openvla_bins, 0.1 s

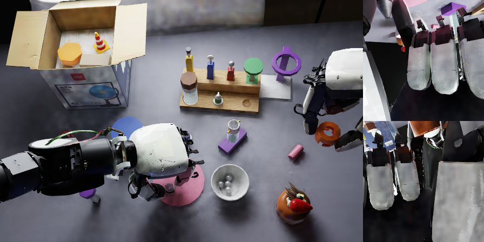R 230 24 612, -50 86 13, 79 51 -34, 32, tips 40 99 68, 43 42 73, 22 73 5, 37 71 -9, 48 71 -25. L -20 124 720, 39 86 32, 88 -45 12, 20, tips 45 -94 69, 44 -48 71, 22 -72 11, 34 -72 -3, 47 -70 -18. Camera 712, -8 -47 -88

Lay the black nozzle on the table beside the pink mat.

128 128 128 128 128 128 61 128 128 128 128 128 128 128 128 128 128 128 128 128 128 128 127 124 123 127 129 128 80 128 127 128 128 129 128 128 128 128 128 128 128 128 128 128
